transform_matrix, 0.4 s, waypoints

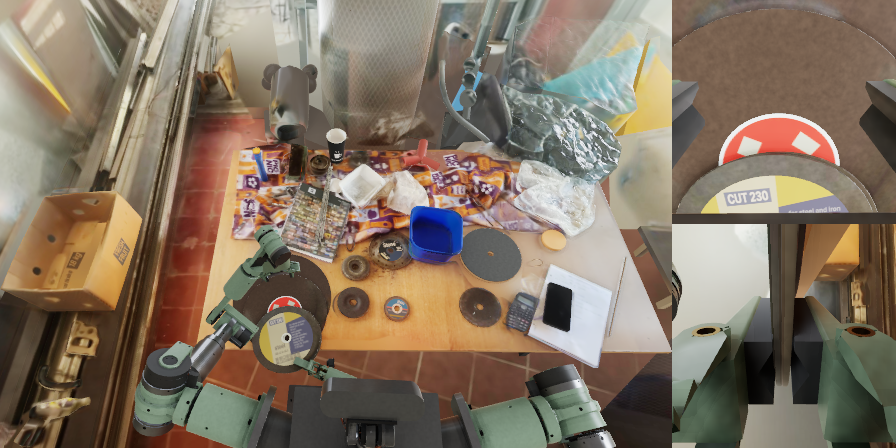R 197 190 14, 35 94 -1, -2 0 -100, 6. L 466 276 93, 6 1 -100, 23 -97 0, 74. Camera -99 43 1364, 53 3 -85, 4 -100 -1
right matrix: 0.938 -0.023 0.347 0.197 -0.347 -0.002 0.938 0.190 -0.021 -1.000 -0.010 0.014; gripper: 0.006
left matrix: 0.971 0.229 0.062 0.466 0.229 -0.973 0.012 0.276 0.063 0.002 -0.998 0.093; gripper: 0.074

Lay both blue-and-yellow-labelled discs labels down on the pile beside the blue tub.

right matrix: 0.781 0.398 0.481 0.240 -0.479 -0.113 0.871 0.113 0.401 -0.910 0.103 0.115; gripper: 0.000
left gripper: 0.075
